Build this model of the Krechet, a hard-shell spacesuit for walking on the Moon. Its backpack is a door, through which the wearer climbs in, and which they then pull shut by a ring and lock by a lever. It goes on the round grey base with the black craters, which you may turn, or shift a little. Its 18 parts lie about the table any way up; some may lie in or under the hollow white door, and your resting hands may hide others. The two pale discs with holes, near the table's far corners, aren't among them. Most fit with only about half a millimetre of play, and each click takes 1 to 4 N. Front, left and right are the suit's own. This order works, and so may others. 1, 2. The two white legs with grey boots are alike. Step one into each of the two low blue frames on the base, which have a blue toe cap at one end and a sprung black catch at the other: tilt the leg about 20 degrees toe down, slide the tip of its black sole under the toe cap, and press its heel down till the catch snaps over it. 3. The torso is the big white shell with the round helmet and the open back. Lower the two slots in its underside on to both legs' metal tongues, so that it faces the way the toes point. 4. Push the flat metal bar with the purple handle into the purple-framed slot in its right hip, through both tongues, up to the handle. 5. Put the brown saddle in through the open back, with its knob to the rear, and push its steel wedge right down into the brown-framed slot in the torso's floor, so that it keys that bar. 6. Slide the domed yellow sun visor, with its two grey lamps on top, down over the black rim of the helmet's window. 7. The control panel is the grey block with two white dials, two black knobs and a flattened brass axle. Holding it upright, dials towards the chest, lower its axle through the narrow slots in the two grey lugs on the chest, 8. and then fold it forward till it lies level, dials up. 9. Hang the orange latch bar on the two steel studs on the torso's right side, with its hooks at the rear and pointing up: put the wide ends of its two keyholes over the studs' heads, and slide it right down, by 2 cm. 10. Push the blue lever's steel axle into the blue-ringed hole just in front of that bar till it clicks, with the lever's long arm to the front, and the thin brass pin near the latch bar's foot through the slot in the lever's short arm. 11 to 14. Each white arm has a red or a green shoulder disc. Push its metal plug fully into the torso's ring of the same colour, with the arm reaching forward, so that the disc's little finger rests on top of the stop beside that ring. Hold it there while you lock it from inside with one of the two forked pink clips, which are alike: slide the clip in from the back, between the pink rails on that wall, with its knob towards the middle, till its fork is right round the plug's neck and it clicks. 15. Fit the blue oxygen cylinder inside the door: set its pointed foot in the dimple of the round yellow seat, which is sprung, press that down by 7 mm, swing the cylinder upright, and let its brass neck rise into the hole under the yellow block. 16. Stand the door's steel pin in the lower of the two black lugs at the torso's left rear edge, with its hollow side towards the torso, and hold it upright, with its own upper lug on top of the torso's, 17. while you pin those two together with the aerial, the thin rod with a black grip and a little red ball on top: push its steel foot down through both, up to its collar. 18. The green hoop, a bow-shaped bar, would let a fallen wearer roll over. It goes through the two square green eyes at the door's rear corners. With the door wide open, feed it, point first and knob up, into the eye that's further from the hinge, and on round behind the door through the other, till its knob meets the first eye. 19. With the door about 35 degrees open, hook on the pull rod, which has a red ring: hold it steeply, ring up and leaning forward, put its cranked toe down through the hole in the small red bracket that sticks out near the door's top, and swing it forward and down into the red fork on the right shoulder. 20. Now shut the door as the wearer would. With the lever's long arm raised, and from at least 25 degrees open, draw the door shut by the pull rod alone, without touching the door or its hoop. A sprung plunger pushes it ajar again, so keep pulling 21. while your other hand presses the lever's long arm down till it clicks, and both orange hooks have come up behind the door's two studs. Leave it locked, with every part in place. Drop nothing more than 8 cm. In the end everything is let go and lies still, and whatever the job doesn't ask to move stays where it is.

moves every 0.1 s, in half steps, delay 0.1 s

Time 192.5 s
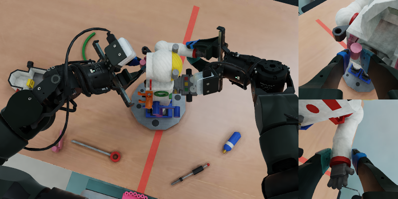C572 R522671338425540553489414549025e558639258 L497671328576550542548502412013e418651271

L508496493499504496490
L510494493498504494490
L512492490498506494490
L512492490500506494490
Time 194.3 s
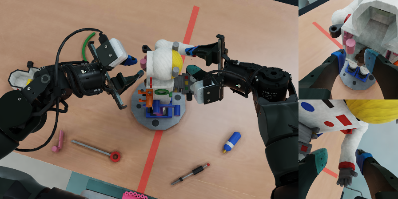C572 R522671331425542550487416552038e563639252 L493668326579547539545499411027e414648268

R551476433472492519500 L404570457484486532506
R572482418457488525500 L397584447480484537500
R574490439463494517500 L393592440478486540500
R555490461474498512500 L391592440478486540500
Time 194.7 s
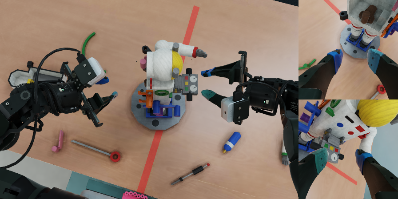C572 R531668315416542533492429570038e568635245 L476680316567564538551497414034e403639261

R527492484490500507500 L393590440478486540500
R513494500 L393590440478486540500
R509492508 L393588440478486540500
R506492507e507482504 L388590439478486540500
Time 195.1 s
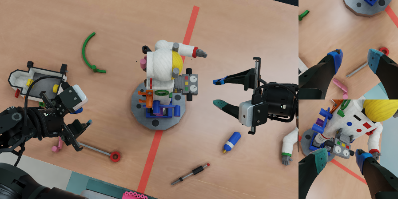C572 R535668310413541528494435576038e570633245 L456699302545584530561496421034e398629256

R506492507e507480504 L386588440478488540500
R510494505 L385588436478488540500
R506492507 L407568452485490534500e503512480
R504494505 L429552463487492527500e505516482
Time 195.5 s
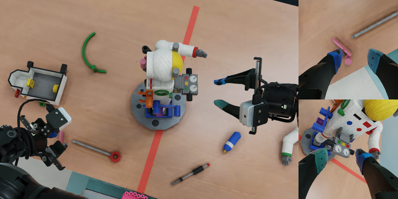C572 R535668310413541528494435576038e571631245 L440712291526594521566499425034e397628254

R501496504 L458526485494494514500
L473510502498498509500
L483502505502500508500
L483502507502500508500
